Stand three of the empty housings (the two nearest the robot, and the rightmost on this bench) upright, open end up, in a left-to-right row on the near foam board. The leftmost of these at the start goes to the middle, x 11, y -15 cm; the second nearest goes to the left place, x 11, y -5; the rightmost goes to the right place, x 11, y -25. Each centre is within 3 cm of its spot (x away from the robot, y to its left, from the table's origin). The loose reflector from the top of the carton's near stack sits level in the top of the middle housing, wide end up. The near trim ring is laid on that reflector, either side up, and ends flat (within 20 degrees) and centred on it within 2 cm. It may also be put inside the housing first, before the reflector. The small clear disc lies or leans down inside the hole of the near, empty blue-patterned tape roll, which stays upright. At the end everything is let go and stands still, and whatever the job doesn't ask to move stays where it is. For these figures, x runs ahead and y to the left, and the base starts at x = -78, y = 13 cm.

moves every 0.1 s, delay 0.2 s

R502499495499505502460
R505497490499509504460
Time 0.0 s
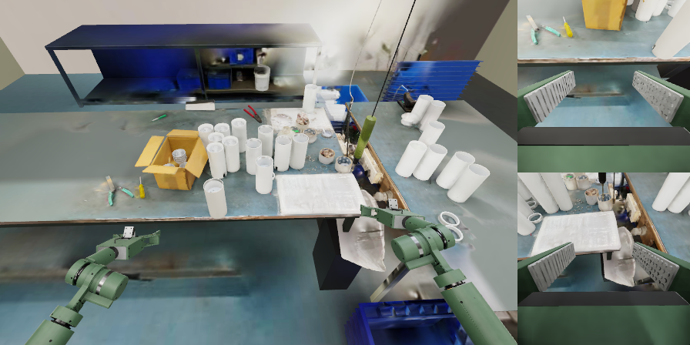C544 R606688392500567574600504496086e611643252 L396705374500569573600499501086e390646236 E500545

R508495483499515507460e493502491
R512494476497522510476e486503491
R513492472497526512495
R513490469497529513500
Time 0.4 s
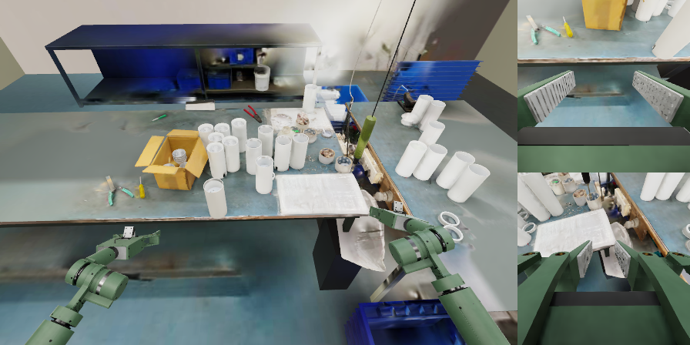C544 R609686386509569572596512476034e607644250 L396705374500569573600499501086e390646236 E500545

R512490468497529514500
R513489469497529514500
R513489468497530514500
R513489468497530514500
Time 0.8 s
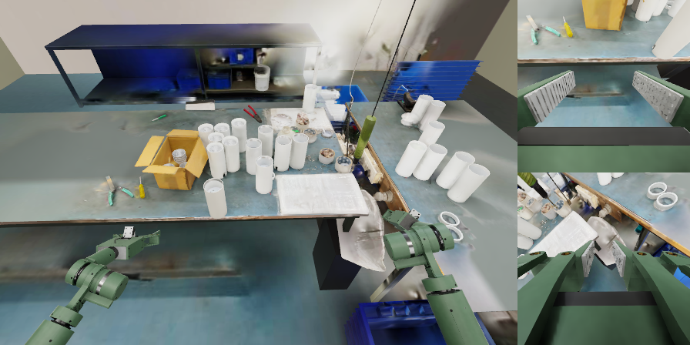C544 R616682371525576560572527436030e594644249 L396705374500569573600499501086e390646236 E500545

R514489469497529513500
R514489469497529513500
R515489468497530514500
R515488470497530514500
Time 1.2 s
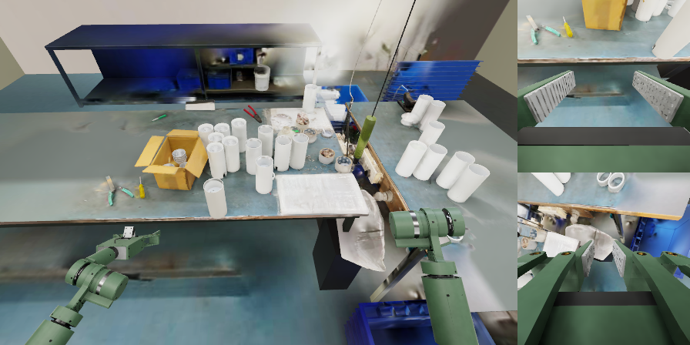C544 R623678356532585541528533410030e584640256 L396705374500569573600499501086e390646236 E500545

R515489469497530513500
R514489469497530513500
R515489469497530513500
R515488470497530513500
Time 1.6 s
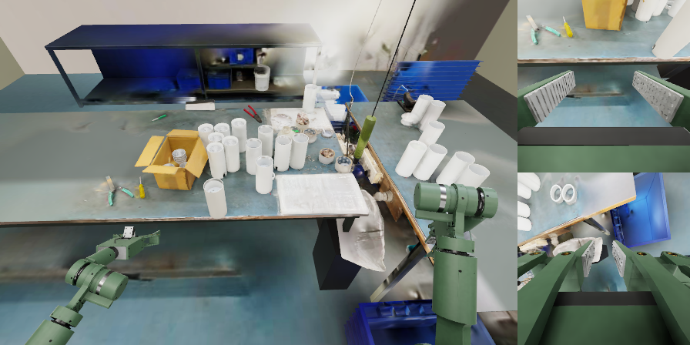C544 R630673340528594521476528407030e580636268 L396705374500569573600499501086e390646236 E500545

R515489469497530514500
R515489469497530513500
R514490474498526511500
R512491478498522510500
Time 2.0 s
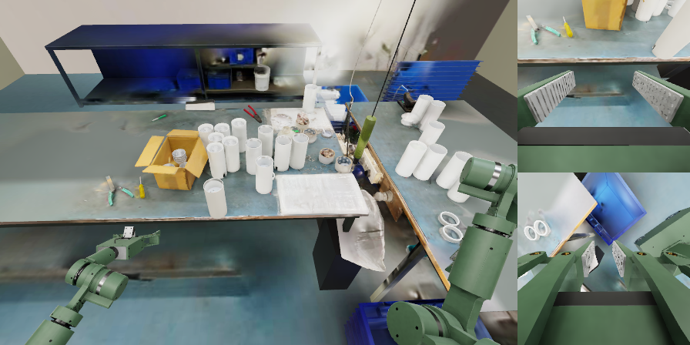C544 R636669325514599506431514429030e585630280 L396705374500569573600499501086e390646236 E500545

R509494484498516507500
R506496490499511504500
R503498495500505502500
hold
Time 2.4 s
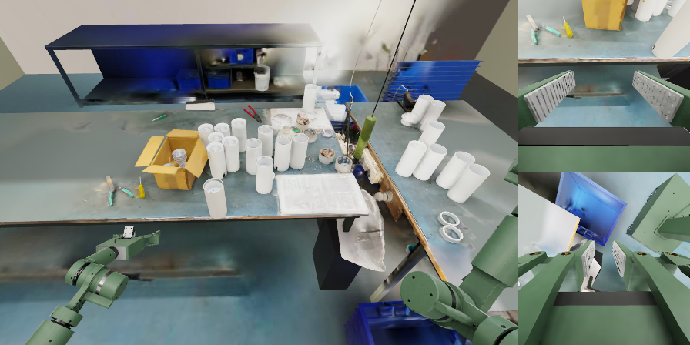C544 R640666316501600500412501452030e591627287 L396705374500569573600499501086e390646236 E500545

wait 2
B505501505
B510502510
B515503514
B518504517
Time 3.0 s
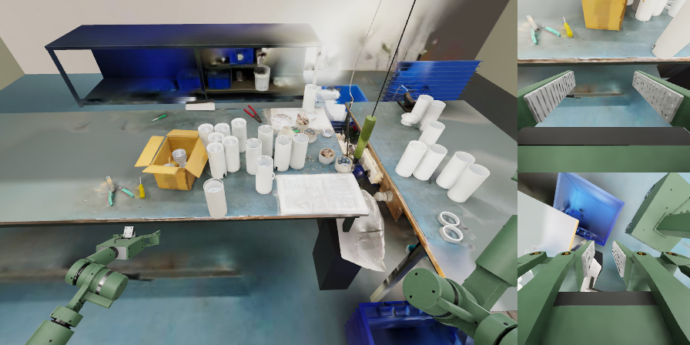C544 R641665316500600500411500454030e592626288 L396705374500569573600499501086e390646236 E500545

B519504518
B519504518
B519504518
B519505518
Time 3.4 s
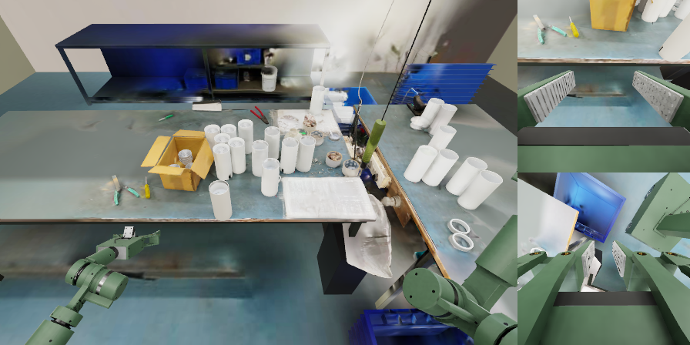C544 R642661318500600500411500455030e593621290 L397700378500569573600499500086e391641239 E500545

B519505518
B519505518
B519505518
B519504519
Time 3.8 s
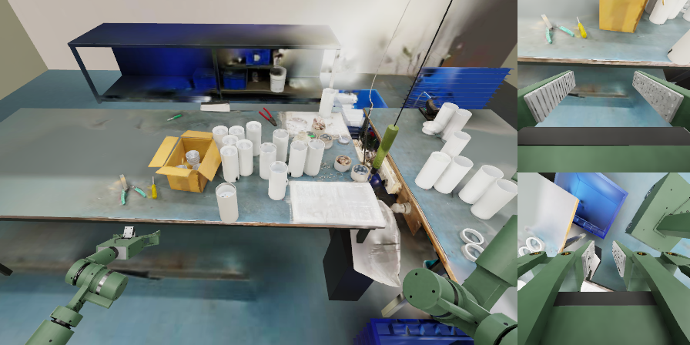C545 R640663310500600500411500455030e591624282 L396703370501569573600499500086e389643232 E500545

B519504519
B519504519
B519505518
B518505518
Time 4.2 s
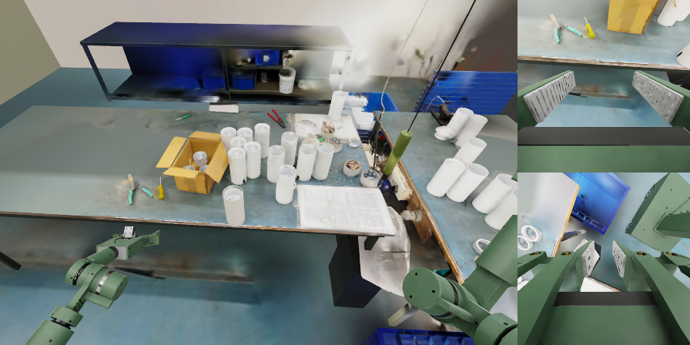C545 R642661313500600500411500455030e593622285 L398701373501569573600499500086e391642235 E500545

B518505518
B518505518
B519504518
B519504519
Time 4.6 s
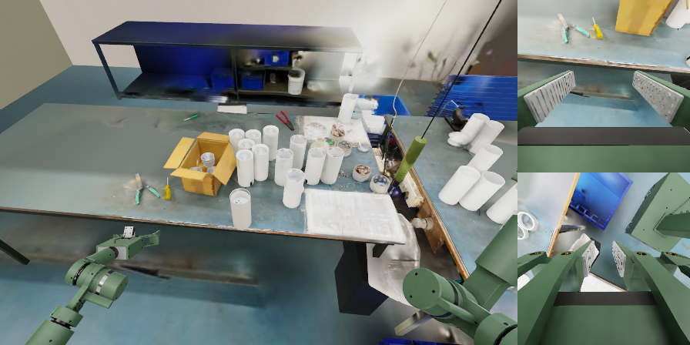C544 R643665314500600500411500454030e594626286 L398705374500569573600499501086e392645235 E500545

B519504519
B519505519
B519505518
B519505518
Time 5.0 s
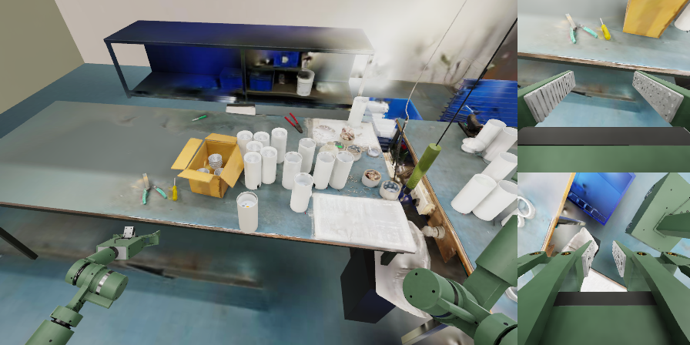C544 R638660316500600500410500456030e589621288 L394699378501569573600499499086e386640239 E500545

B519504518
B519504518
B519504518
B519505519
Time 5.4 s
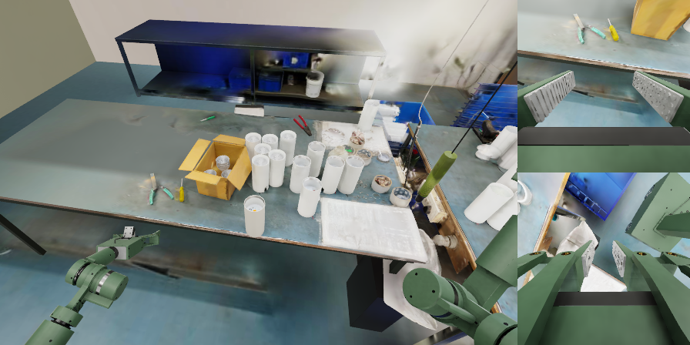C544 R645662319500600500411500453030e597622290 L400701376499569573600499502086e395642237 E500545

B519505518
B519505518
B519504518
B519504519
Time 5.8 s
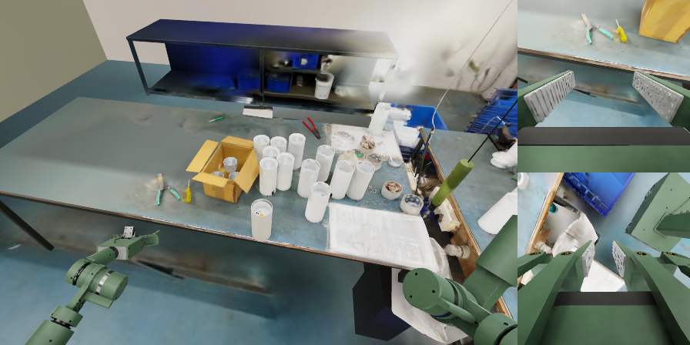C545 R642664316500600500411500455030e593625288 L397704375500569573600499500086e391644237 E500545

B519504519
B519504519
B519504518
B519504518
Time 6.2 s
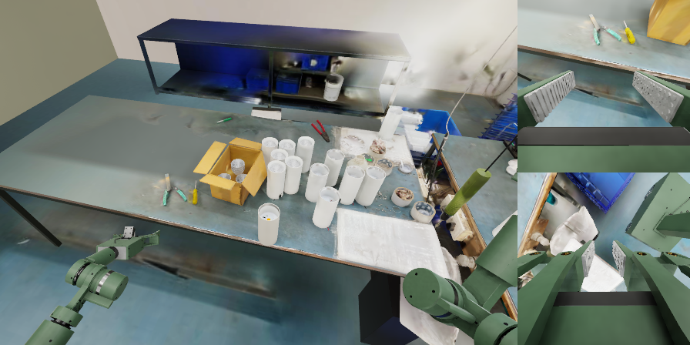C544 R642662318500600500411500455030e593622290 L397701377500569573600499500086e391642238 E500545

B519505518
B519505518
B519505519
B519504519
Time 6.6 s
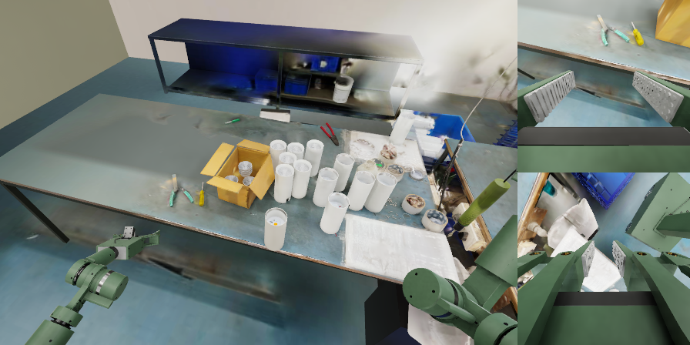C545 R642665316500600500411500454030e593625288 L397704375500569573600499501086e391645237 E500545

B519504519
B519504518
B519504518
B519504518
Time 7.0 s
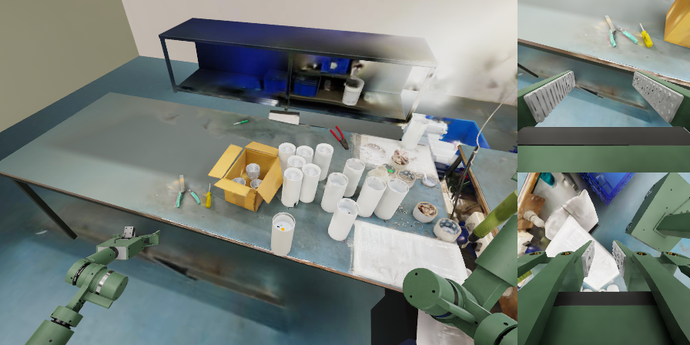C545 R638663316500600500411500454030e590624288 L393703374500569573600499501086e388644236 E500545

B519504518
B519504518
B519504518
B519504519
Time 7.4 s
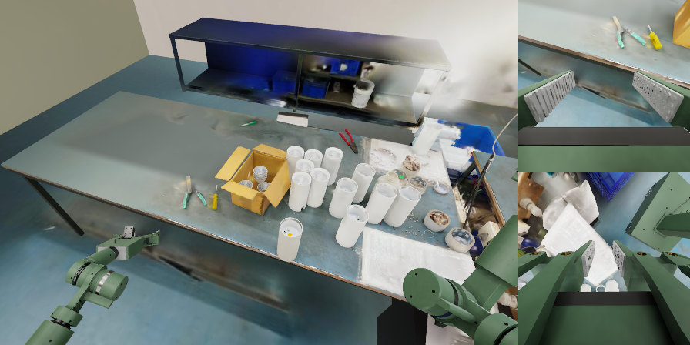C544 R641662319500600500411500454030e592622290 L396701377500569573600499501086e390642239 E500545

B519505519
B519505519
B519505518
B520504518
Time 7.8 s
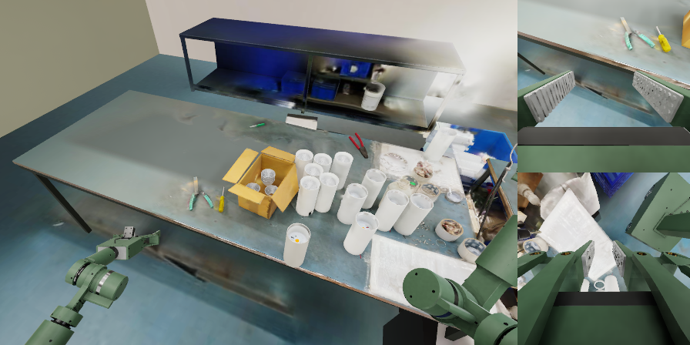C544 R642661318500600500411500454030e593621290 L397700376500569573600499501086e392641237 E500545

B520504518
B520504518
B519504518
B519504519
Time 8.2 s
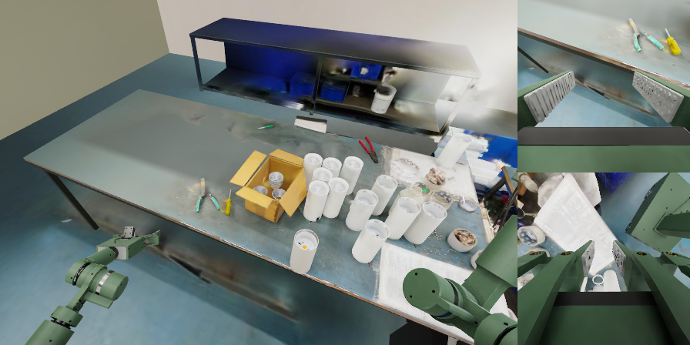C544 R641662318500600500411500454030e593623290 L397701377500569573600499501086e391642238 E500545

B519504519
B519504518
B519504518
B519504518
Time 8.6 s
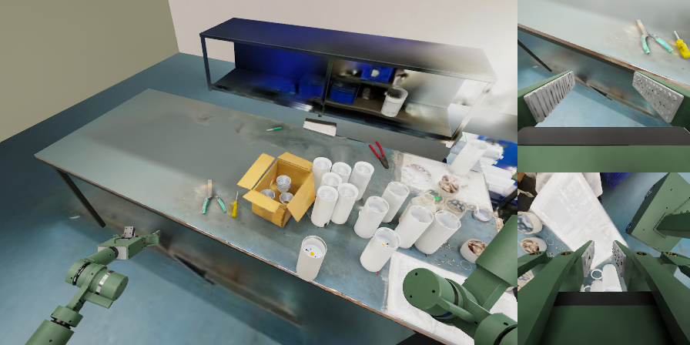C545 R641663319500600500411500454030e593624290 L396702376500569573600499502086e391643237 E500545

B519504518
B519504519
B519504519
B519504519
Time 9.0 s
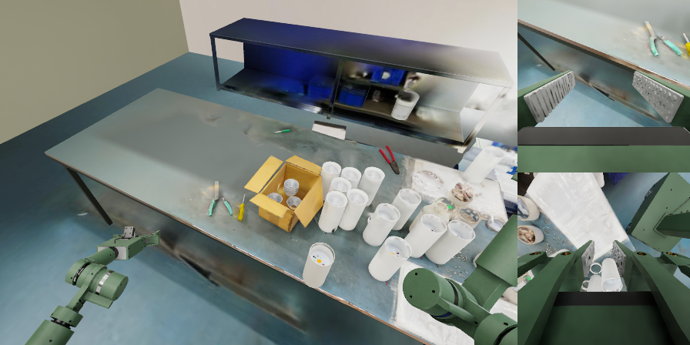C545 R640663317500600500411500455030e591624289 L396703377500569573600499500086e389644239 E500545

B519504518
B519504518
B519504518
B519504518
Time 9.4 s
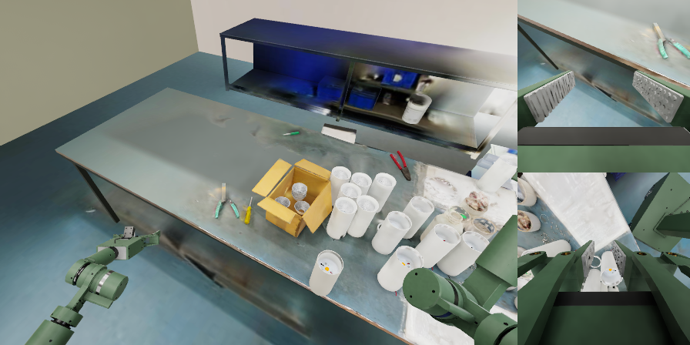C544 R640660311500600500410500456030e590621284 L396700374502569573600499499086e387640236 E500545

B519504518
B519504518
B520504518
B520504519
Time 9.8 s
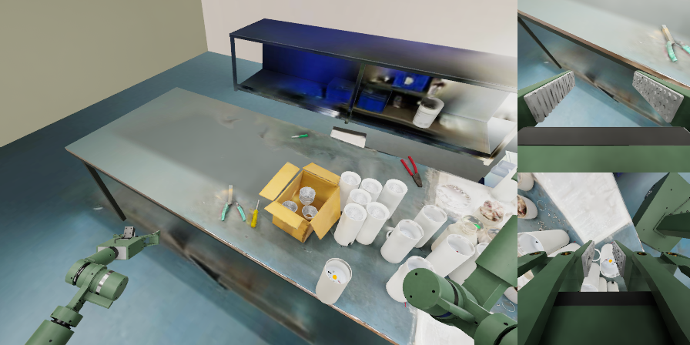C545 R640664315500600500411500455030e591624288 L395703376501569573600499500086e389644237 E500545

B520504519
B519504519
B519504518
B519504518
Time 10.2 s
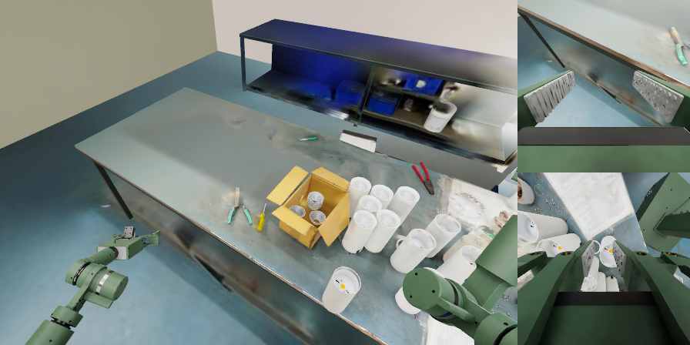C545 R639666317500600500411500454030e590626289 L394705376500569573600499501086e388646237 E500545

B519504518
B519504518
B519503518
B519503519
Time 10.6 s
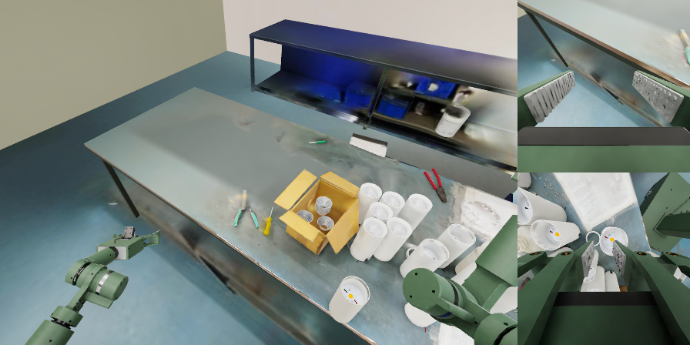C544 R639663315500600500411500454030e591624287 L395703374500569573600499501086e389644236 E500545

B519503519
B519504519
B515503513
B510502508
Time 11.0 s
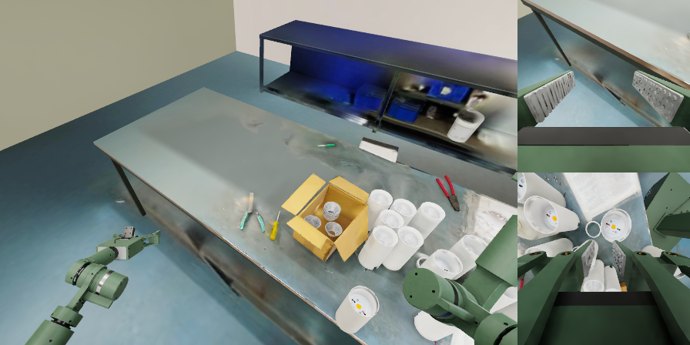C545 R637665312500600500411500455030e589626284 L393705372500569573600499500086e386646233 E500545

B505501504
hold
hold
hold
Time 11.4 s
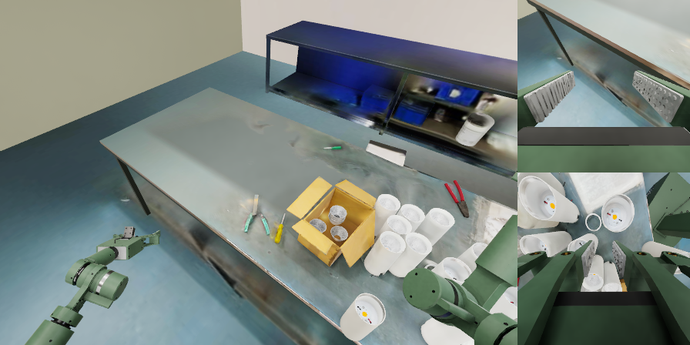C544 R644660317500600500411500455030e595621290 L399699378501569573600499500086e392640239 E499545

E210516
E210516
E256506
E326501
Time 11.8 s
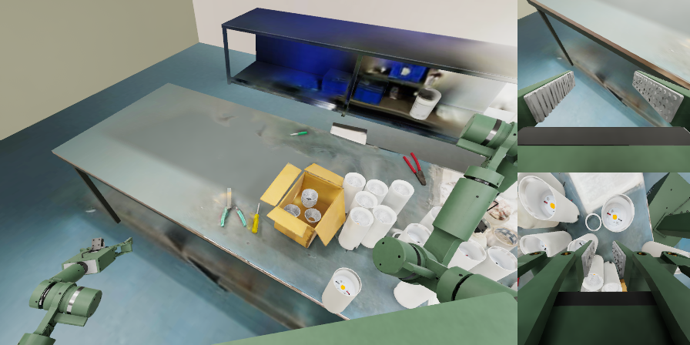C546 R624660337500600500419500441030e580621302 L373700358489569572599499516086e388641220 E491547

E398501
E469501
hold
hold
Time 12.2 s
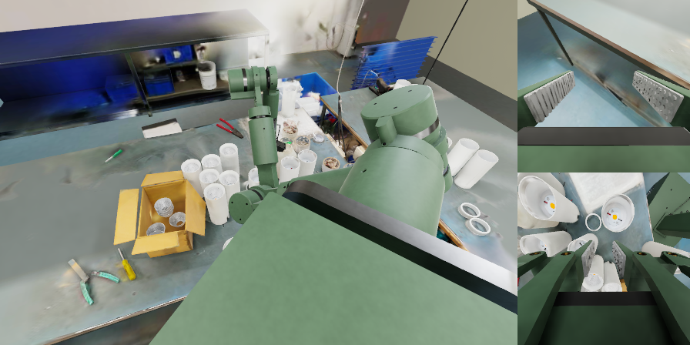C547 R508661397500600500490500401030e505622341 L325700224439569540554499584086e438641143 E443548

hold
R506502505
R513503510
R523505518500498500500
R531507525500497500500
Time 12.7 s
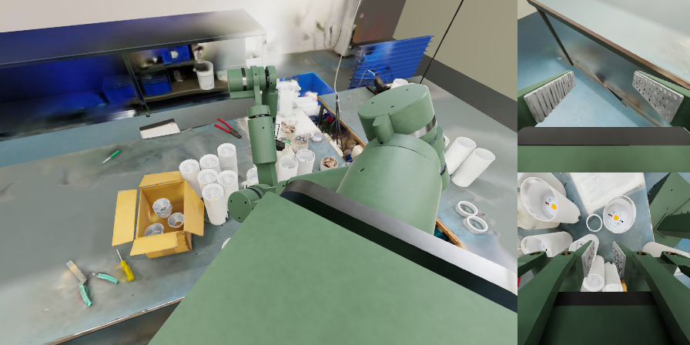C547 R508661398500600500491500400030e506622343 L325700222439569539553499585086e439641142 E442548

R539508530500497500500
R544509535500497499500
R546510536500498499500
R546510535500497500500
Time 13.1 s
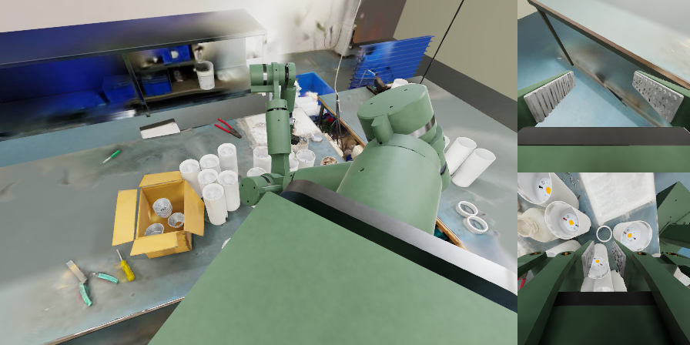C547 R523665410500600500496500400030e514623353 L325700222439569539553499585086e439641142 E442548

R544509534499497500500
R543508533499498500500
R534513526500498500500
R525519518
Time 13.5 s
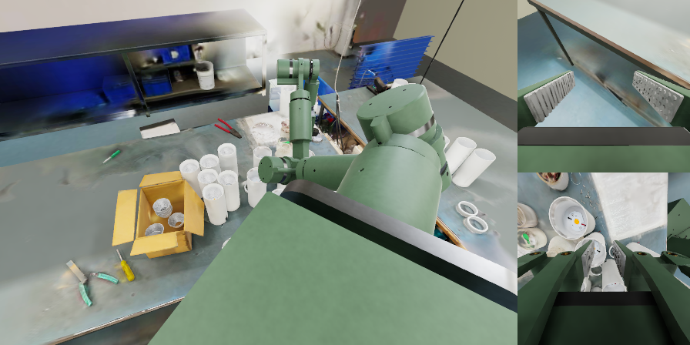C547 R542669425500600500501500400030e527623365 L325700222439569539553499585086e439641142 E442548

R514518508
R505516502
R501509500
R500502499
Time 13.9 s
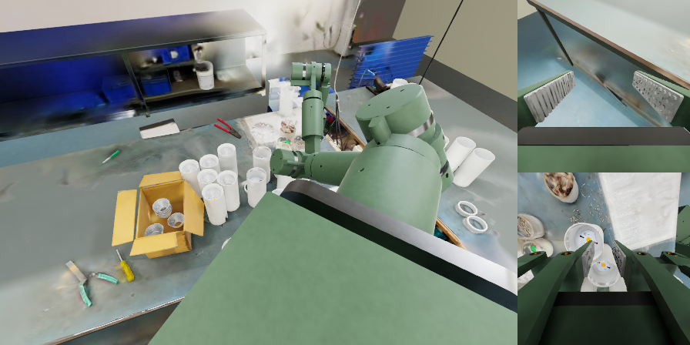C547 R551676432500600500502500400030e534623369 L325700222439569539553499585086e439641142 E442548

hold
hold
R500507500
R499513500
R499516500
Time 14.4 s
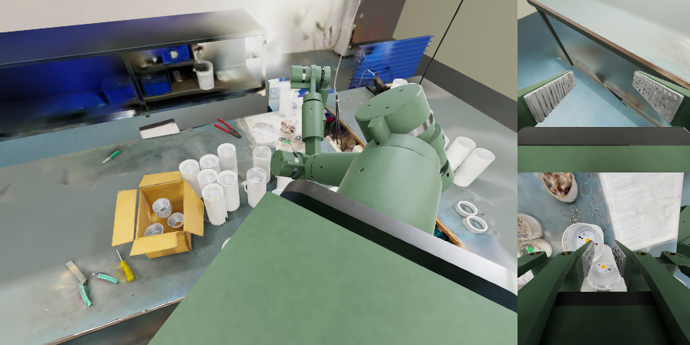C547 R551678432500600500502500400030e535624368 L325700222439569539553499585086e439641142 E442548

R499518500
R499515499
R499513499
R499507500
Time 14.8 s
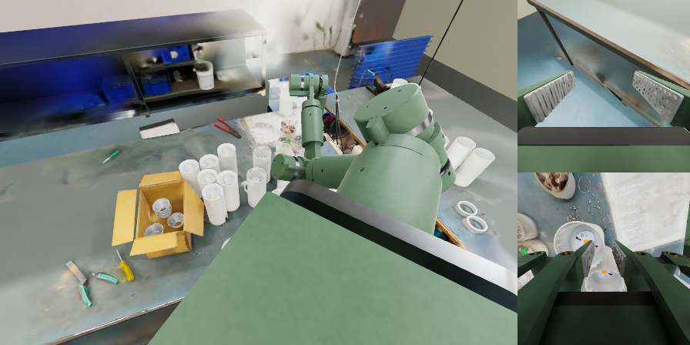C547 R551685433500600500502500400030e535626366 L325700222439569539553499585086e439641142 E442548

hold
hold
hold
R500500500500499499470
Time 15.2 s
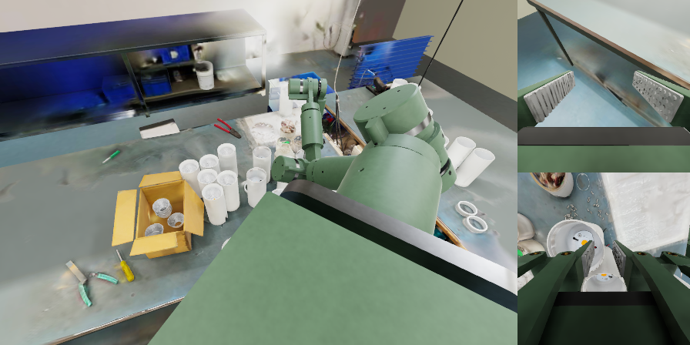C547 R551687432500600500502500400030e536626365 L325700222439569539553499585086e439641142 E442548

R500500500500499499470
R500500500500500500481
hold
hold
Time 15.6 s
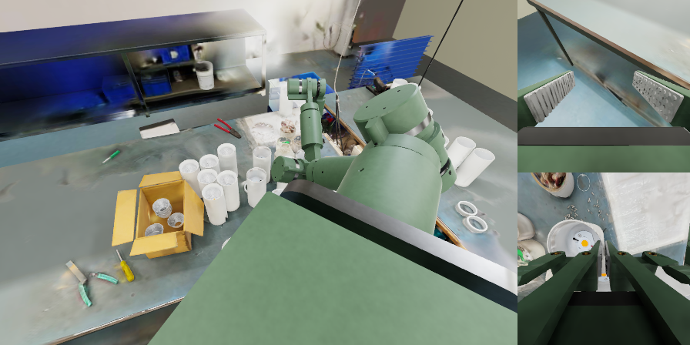C547 R551687432501600500503500400004e535626365 L325700222439569539553499585086e439641142 E442548

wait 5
R500492500
R500483500
R506480495
R512479490501502500497
R524488480500504500497
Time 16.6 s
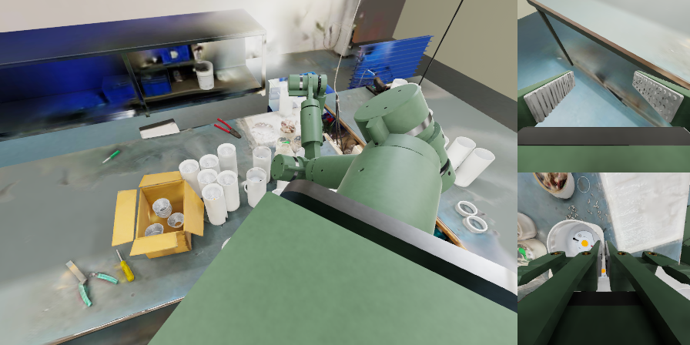C547 R551683431500600499503499400004e535626366 L325700222439569539553499585086e439641142 E442548

R533497472500505500497
R538500468500506500497
R540500466500506500497
R540500465501507500497
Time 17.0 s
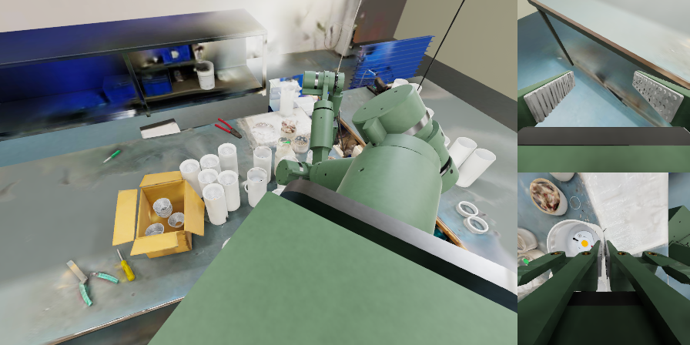C547 R562678421500600500497500400004e540629362 L325700222439569539553499585086e439641142 E442548

R541500465501507499497
R541500466500506499497
R541501467500506500497
R540501471500506500497
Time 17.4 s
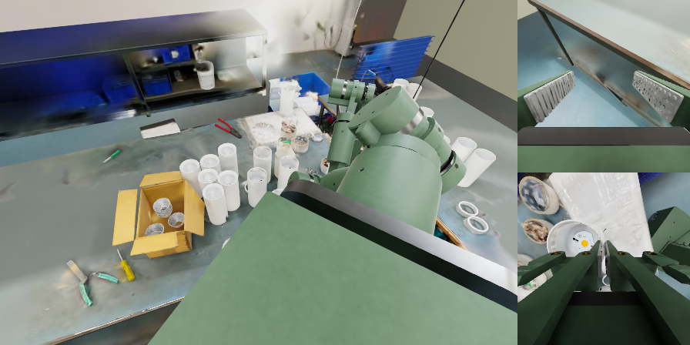C547 R580678406500600500487500401004e548634355 L325700222439569539553499585086e439641142 E442548

R537501476500505500497e530506486
R527500484500504499497e526504487
R519500489500503499497
R509500495
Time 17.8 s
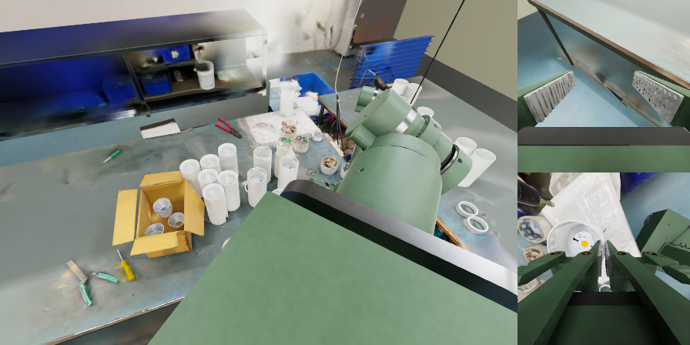C547 R596679394500600500479500402004e558637349 L325700222439569539553499585086e439641142 E442548

R503500499
hold
hold
hold
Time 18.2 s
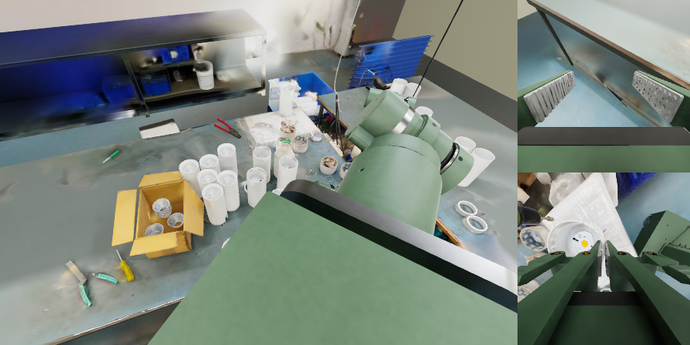C547 R599679392500600500477500403004e561638347 L325700222439569539553499585086e439641142 E442548

R500507499
R500514499
R499515499
R499513500e509504486
R500507499e511502489
R502501498
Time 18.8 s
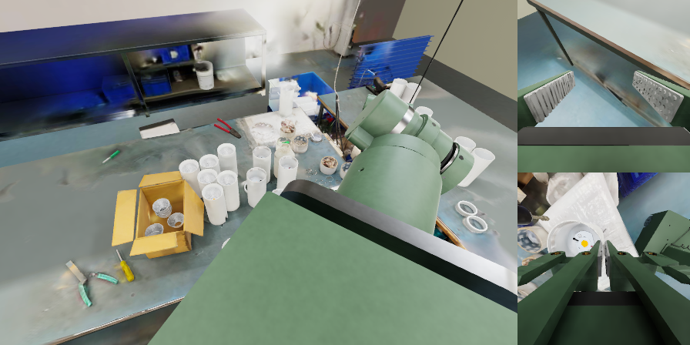C547 R599684392500600501477501403004e560639344 L325700222439569539553499585086e439641142 E442548

hold
hold
hold
R500500500499500500527
R500500500499500500527
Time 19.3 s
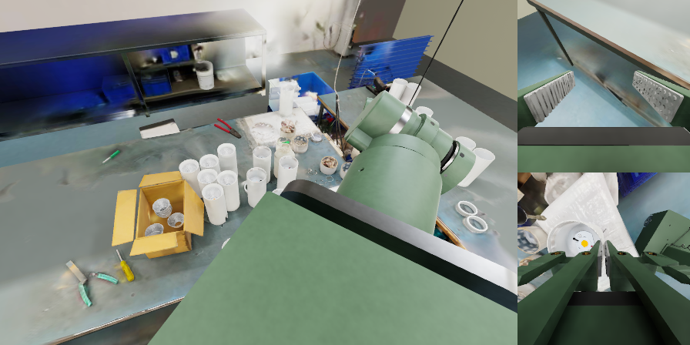C547 R599685392500600500477500403004e563639342 L325700222439569539553499585086e439641142 E442548

R500500500500500500523
R500500500500500500506
hold
hold
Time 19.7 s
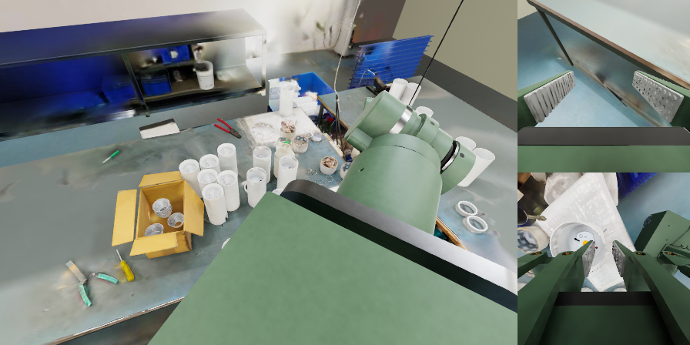C547 R599685392500600500477500403029e563639343 L325700222439569539553499585086e439641142 E442548

hold
R499491500500499500500
R499481500500497500500
R494472500501495500500
R488465499501494500500e511494512
R472476495500491500500e500499502
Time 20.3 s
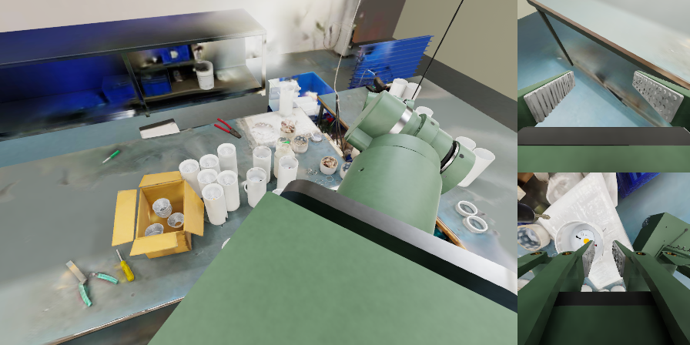C547 R598679391500600499481499402029e564638344 L325700222439569539553499585086e439641142 E442548

R459489492500489499500
R446496489500489500500
R439499487501489500500
R438500486500489500500
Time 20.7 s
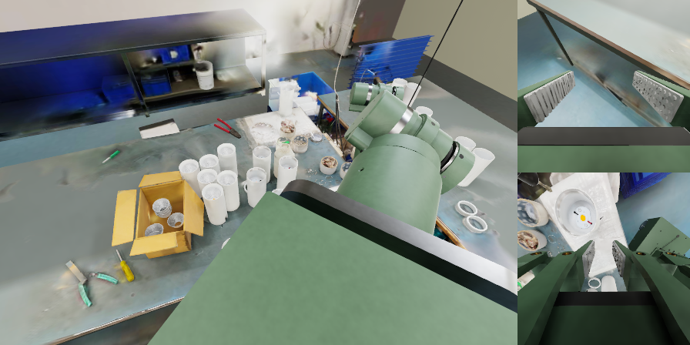C547 R584671389501600499495499400029e561638345 L326700222439569539553499585086e439641142 E442548

R437501486500489501500
R438501485500489501500
R439501482500489500500
R440500480500489500500
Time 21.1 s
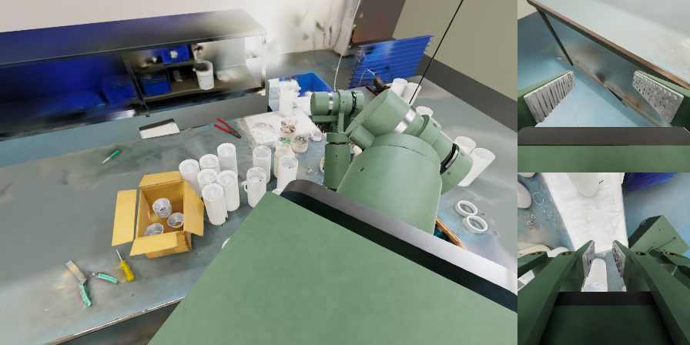C547 R557671383501600500511500401029e546640337 L326700222439569539553499585086e439641142 E442548

R439500478499489501500
R440500476500489500500e466492468
R441500474500489500500e467490465
R442500472499489501500
